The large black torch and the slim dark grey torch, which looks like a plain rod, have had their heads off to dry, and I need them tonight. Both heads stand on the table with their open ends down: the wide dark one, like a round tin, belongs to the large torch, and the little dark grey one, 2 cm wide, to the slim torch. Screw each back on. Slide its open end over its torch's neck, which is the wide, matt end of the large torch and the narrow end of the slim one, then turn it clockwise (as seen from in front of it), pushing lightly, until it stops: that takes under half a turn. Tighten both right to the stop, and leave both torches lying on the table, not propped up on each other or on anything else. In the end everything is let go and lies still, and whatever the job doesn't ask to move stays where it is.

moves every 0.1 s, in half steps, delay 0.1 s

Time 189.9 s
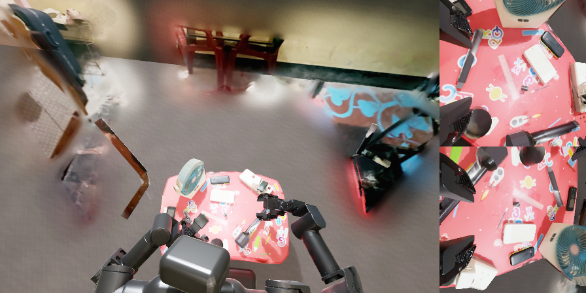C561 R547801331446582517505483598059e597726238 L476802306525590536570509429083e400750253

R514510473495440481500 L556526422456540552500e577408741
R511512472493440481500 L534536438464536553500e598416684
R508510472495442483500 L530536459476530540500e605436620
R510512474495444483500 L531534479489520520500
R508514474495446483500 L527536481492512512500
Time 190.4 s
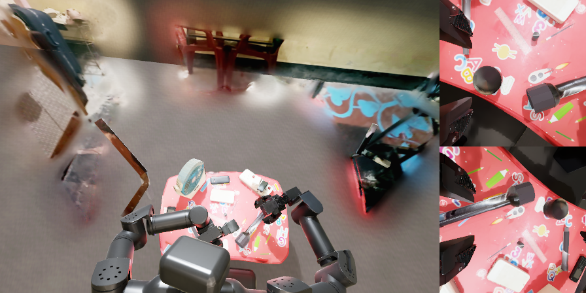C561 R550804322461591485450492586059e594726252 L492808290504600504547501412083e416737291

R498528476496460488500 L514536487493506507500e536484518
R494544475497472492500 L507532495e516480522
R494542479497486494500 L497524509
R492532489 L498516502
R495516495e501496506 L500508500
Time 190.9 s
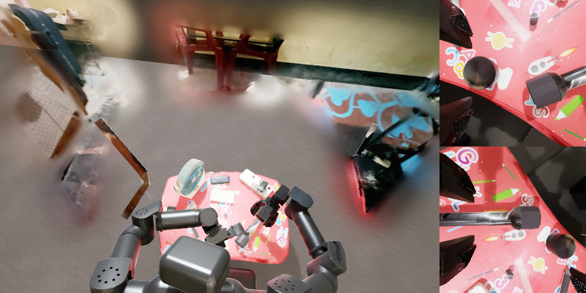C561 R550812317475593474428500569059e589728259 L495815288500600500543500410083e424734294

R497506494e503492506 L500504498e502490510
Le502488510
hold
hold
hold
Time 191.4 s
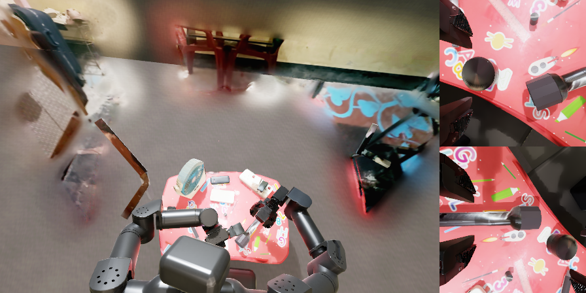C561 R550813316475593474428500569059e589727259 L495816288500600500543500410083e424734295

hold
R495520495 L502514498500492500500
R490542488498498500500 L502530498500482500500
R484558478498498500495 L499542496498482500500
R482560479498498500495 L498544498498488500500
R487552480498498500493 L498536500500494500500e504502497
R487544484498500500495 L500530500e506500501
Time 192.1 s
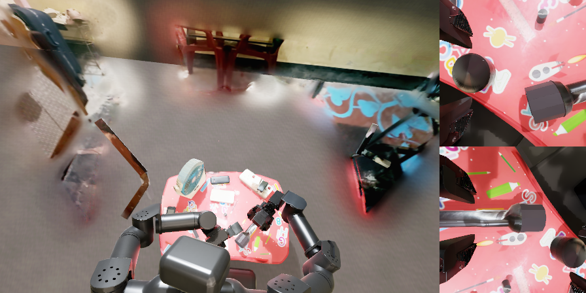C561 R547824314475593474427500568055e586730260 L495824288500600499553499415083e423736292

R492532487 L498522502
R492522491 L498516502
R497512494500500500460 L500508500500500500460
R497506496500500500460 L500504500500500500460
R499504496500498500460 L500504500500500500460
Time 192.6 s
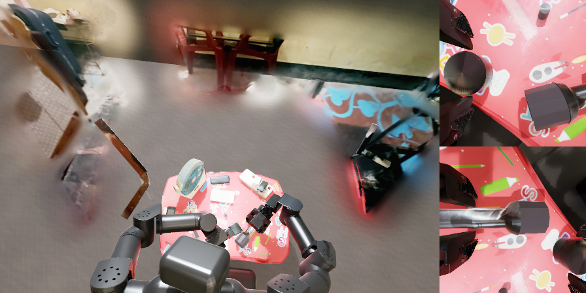C561 R545830312475593473427500569038e584732260 L495828288501600500553500415074e424736292

R500502498500500500468 L500502500500500502460
R500502498500500500468 L500500500500500500460
R500502498500500500468 L500498500500500500460
hold
hold
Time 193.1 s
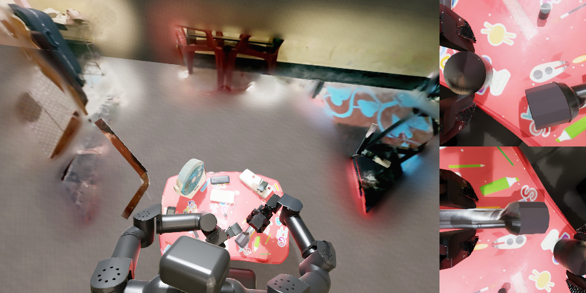C561 R545830312475593473427500569033e584732260 L495828288500600500553500415068e423736292

hold
R498478498 L502474502
R498454498 L502450502
R482434511499510506490 L496414513503504491490
R465428520498522511490 L487390520505506483490
R451442522496530515490 L473396545510512466490
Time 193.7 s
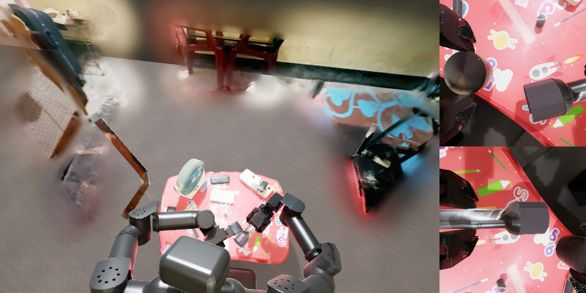C561 R543821312471592473432500573033e587731257 L494815288503600500551498414068e417734294

R445456523495534517490 L462414561514520453490e355458494
R443468524495536517490 L446432576518520450490e336454467
R440470526495536517490 L455446568516518453490
R460480515498520511490 L463466545513512467490e395464455
R460480517498520511490 L463466543513512467490e396452446
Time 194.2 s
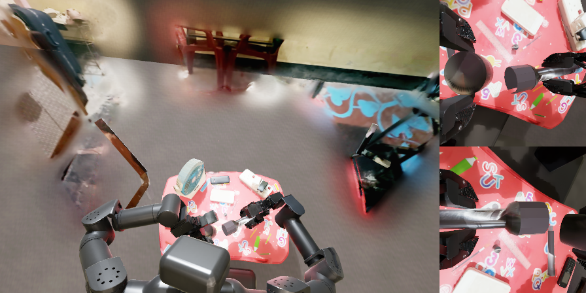C561 R530813317452586480457497590033e588733252 L486797302542590507535491407068e385723289

R474484514499516508490 L474472529508512474490
R460480517498518512490 L458470541511514470490
R453476520494528515490 L460454549514520453490
R443472522496532515490 L432458564516518453490
R451474520496528513490 L442468554513520455490
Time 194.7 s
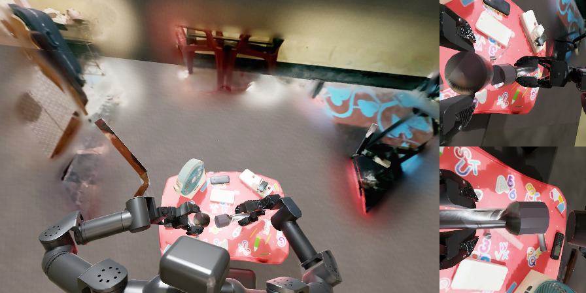C561 R521809320442580488478498597033e586735249 L478785314573568506516492402068e364711275

R454476518496524513490 L448474555513518459490
R462480516498520512490 L486494539509512468490
R467480512500516510490 L517512532505506479490
R475484510499512506490 L534512509502504489490
R479484510499508506490 L525514504
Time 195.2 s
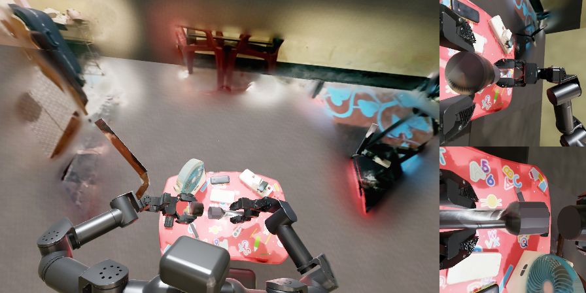C561 R512806323434575498497500600033e584738246 L475780324591542501502498400068e362712271

R487488508501504506490 L512510498
R493490505 L504506497
R495492505 L498506498
R495492505 L498504498
R495492505 L498504498
R495492505 L498504498
R497494505 L498504498
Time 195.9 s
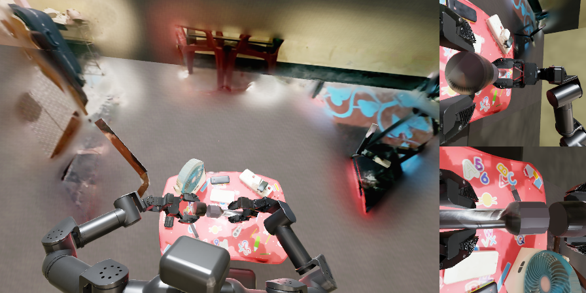C561 R510805324432573500500501600033e583739245 L477781324591542501502499400068e364714272

R498494502
hold
hold
hold
hold
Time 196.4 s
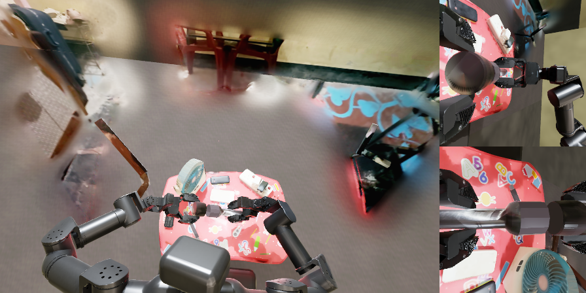C561 R510804325432573500500500600033e583739245 L477782324591542501502499400068e364715272

L508506501500502498490
L518512501
L528512497
L532512497498500498490
L534514498
L534514498496500501490
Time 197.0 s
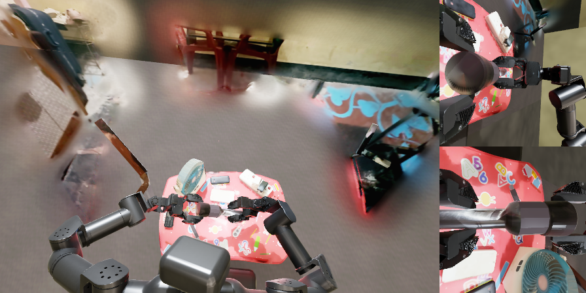C561 R510804325432573500500500600033e583739245 L482785324591541500501498400068e367718274

L535516500
L536516500
L535514500498498498490
L531512501
L524510500506502499490
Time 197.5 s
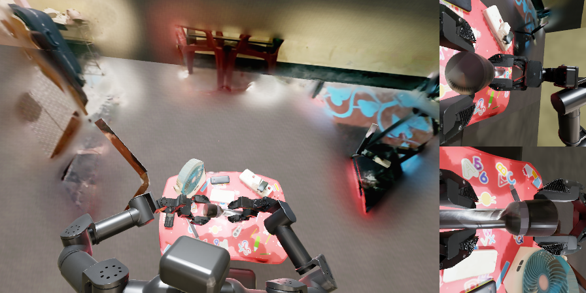C561 R510804325432573500500500600033e583739245 L491789324591541500502496400068e372723277

L518506501512506500490
L510502500533516501490
L506500499553526499490
R496498501 L504498499577536499490e512514498
R496498501 L504498501595544498490e514514502
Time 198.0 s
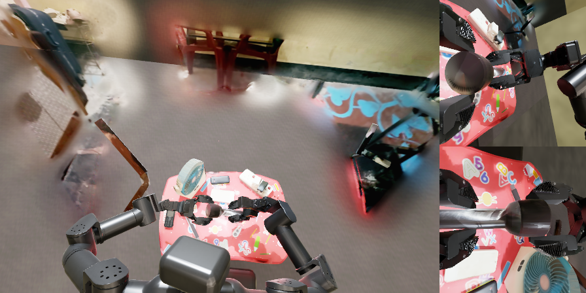C561 R511804325432573500500500600033e583739245 L493790324591542500487528405068e375725278

R496498501 L502498502599546498490
R496500499 L502498500599546500490
R496498501 L500496502587540502490
L500496502575534500490
L502496502563528500490
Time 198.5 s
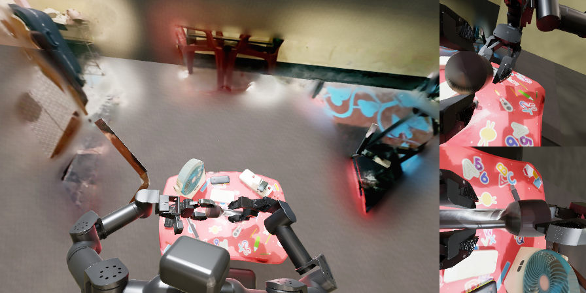C561 R511804325432573500500500600033e583739245 L493790324591541500461587470068e377725281

L502496502551524502490
L502496502543520501490
L504494501536518500490
L504494499520510499490
L504494499506502499490e501506494
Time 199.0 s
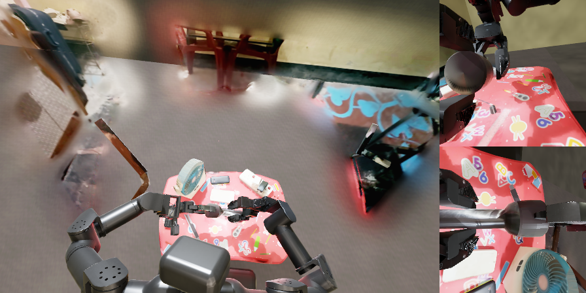C561 R510804325432573500500500600034e583739245 L493790324591541500459590513068e377724282

L506494499e503508493
L506494499
L506494499
L506494499
L506494499
L506496499
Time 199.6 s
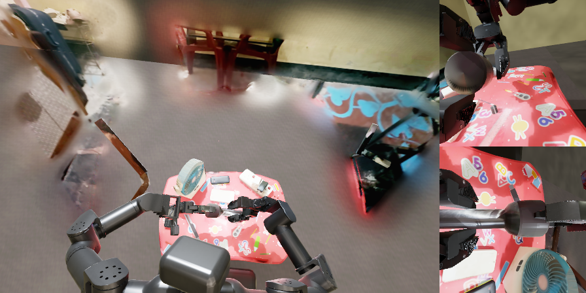C561 R510804325432573500500500600034e583739245 L493790324591542500459590515067e377724281

L504496499
L504496499
L504494499500502498516
L504494499500502498516
L480484499500500500514
L450480502500500502508
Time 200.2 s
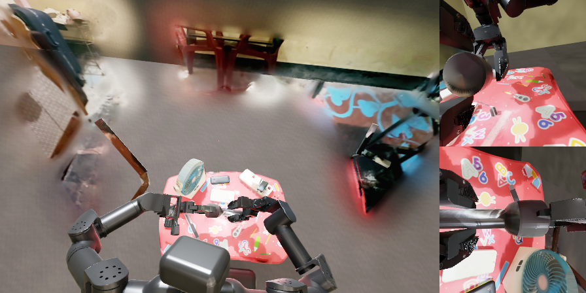C561 R510804325432573500500500600034e583739246 L493789324591541499460590515077e376724281

R521510492503488493490 L420476505492494513496
R540518485506474487490 L405472502484490525495
R567530479507462481490 L433484501483490529488
R581534474508452476490 L468502501481488532490
R587536475508452476490 L487508496479488532487
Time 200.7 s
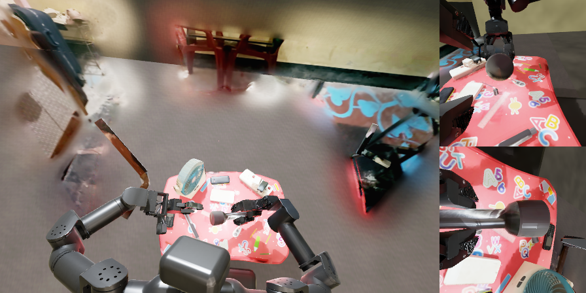C561 R519808320440579489477496597034e585736249 L476785324582557500443582501075e367715278

R583534478509454478490 L483510495479488534490
R575532477509458478490 L485508496479488532487
R569528478507462481490 L487508494479490532491
R562528482505466483490 L487510496479490532488
R560532484506470485490 L489508496481490530491
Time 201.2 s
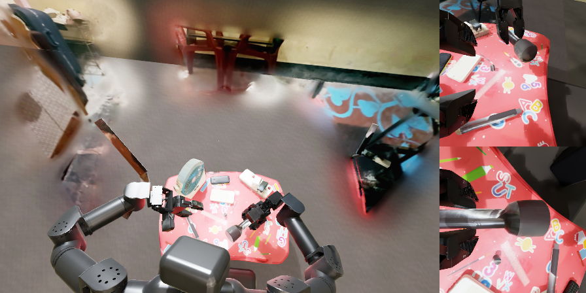C561 R537816314463590476439497579033e588731255 L472789322560580494421558479059e369714281

R545540488504478489490 L491506497484490525490
R535546492503484491490 L491506497485492521493
R517542495501492496490 L491506497487494518492
R508536499 L492506499490494516495
R506526501 L492506501492494512495e513512506
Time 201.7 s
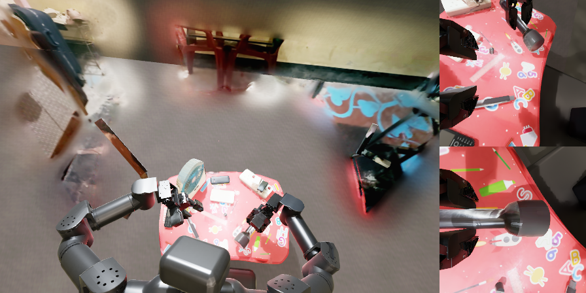C561 R545826311474593473427499568033e586731258 L469790321543589485413536466046e373715285

R504518501 L494504501493496509500e511512504
R504508501 L498502502497498505500
R502502502
R502502502 L497502505
L495502505
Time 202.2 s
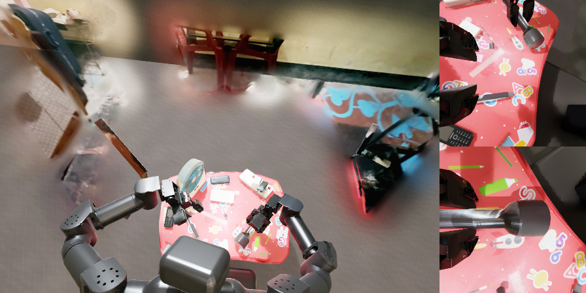C561 R545829311474593473427499568033e584732259 L469791320538591483412530463043e375716286

L496500503
L498500502
hold
R502500500500500498520 L487524496495496509500
R502500500500500498520 L480548489489494518500
R507480505500500498518 L479558481487494520500
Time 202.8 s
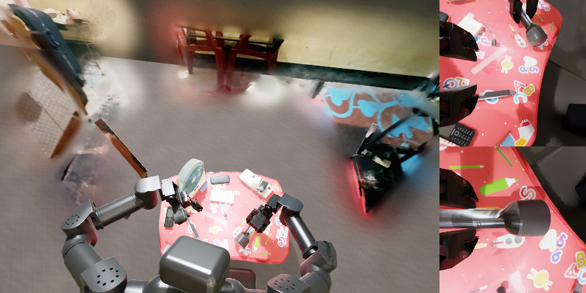C561 R545829312474593474427499568039e585732259 L467794321535592482412525461043e376717287

R514460510498500500508 L483556481487494518500
R509426529502508498500 L483554483489494516500
R502402538505514491500 L485552482489494516500
R446432539510530484500 L487548482490496514500
R400472535514544477500 L491546483492496512500
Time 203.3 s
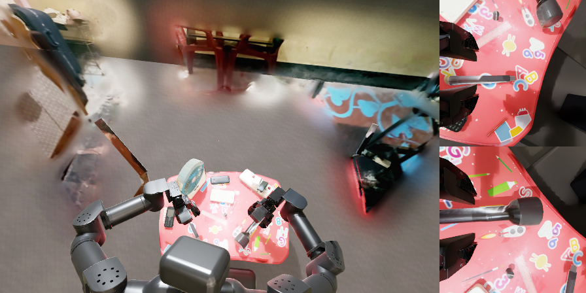C561 R546814318478595477434502575052e587730259 L462807317521594474411507454043e381721288

R370492522512548478493 L491542485493498509500
R368494522512548478493 L495538485495498507500
R375502519511544480491 L500532486
R385508515509542482494e401534549 L502530488
R422528509506530487495e424518541 L502524489
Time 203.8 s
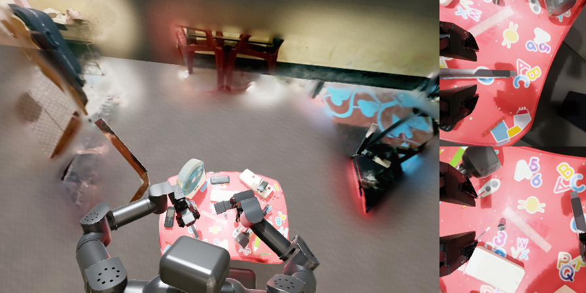C561 R517812328494600497475501597044e571742260 L461816315517594471412500452043e385725289

R452544504504518489500 L502520489
R486544498501510494500 L503514491
R495532493 L501512492
R505520495 L501508494
R501508494e503494508 L501504494
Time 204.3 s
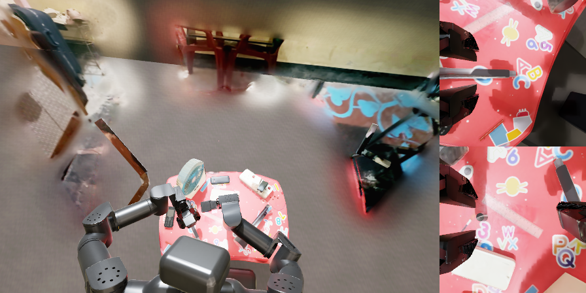C561 R508820329500600501486499599041e559745265 L462819314517594470412500452043e386726288

R497502496e504494510 L501502496
L501504496
R504500497 L501504496
R503502495 L499502496
R503502495
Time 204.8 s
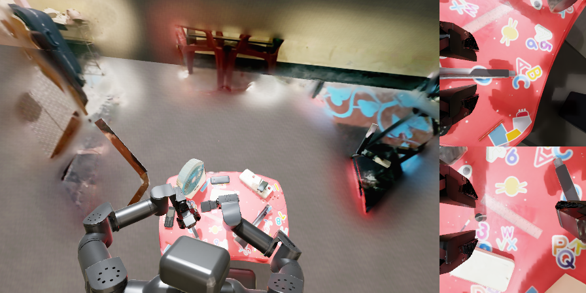C561 R508820329500600501486499599041e559744266 L462819313516594470412500452043e386726288

hold
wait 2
R500518498500502498500 L504516489
R500534498500506498500 L509532480
R497540496498504500495 L510542476
R499538496498502500495 L509544480
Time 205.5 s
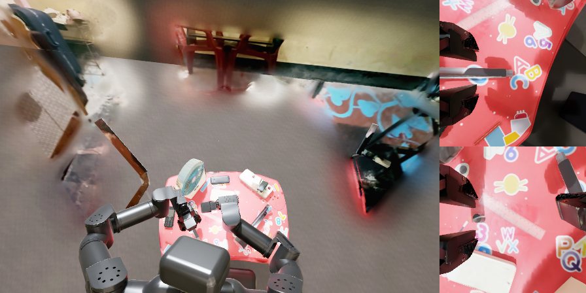C561 R508825328500600500489500599040e558745265 L463823311517594470412500452043e387728287

R500526502500502500494 L506534487498500500495
R498518500 L503522491
R498508502500500500464 L502510500500500500460
R498502500500500500465 L500504500500500500460
R496500503500500502476 L500502500500500500470
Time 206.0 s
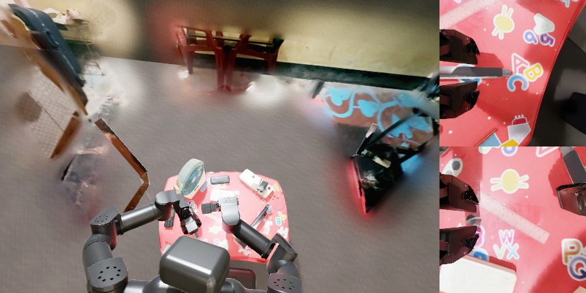C561 R509830328501600499490501599022e556746265 L464830309516594470412500452027e390730287

R496500503502500502483e505494507 L500502500500498500478
R496500503502500500483e505494507 L500502500500498500478
R500500502500498498483 L500502500500500500478
hold
hold
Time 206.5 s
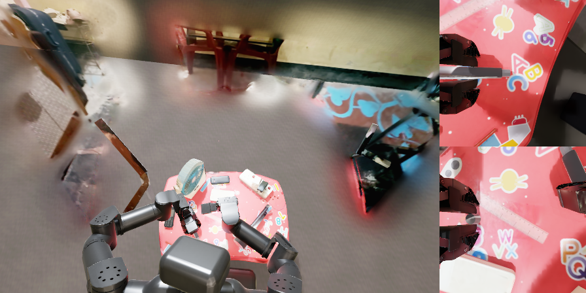C561 R508830328500600500489500599019e557745266 L464830309517594470412500452023e390730287

hold
hold
hold
hold
hold
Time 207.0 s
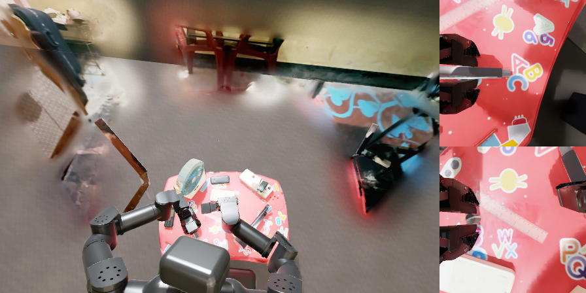C561 R508830328500600500489500599019e558745266 L464830309517594470412500452023e389730287

R500474500 L500476500
R500450500 L500452500
R501410504508492509490 L521432517497484492490
R505382503511486516490 L536426533493472485490
R513398504519476531490 L543446537491464481490
R511426504525466542490 L545468537489460482490
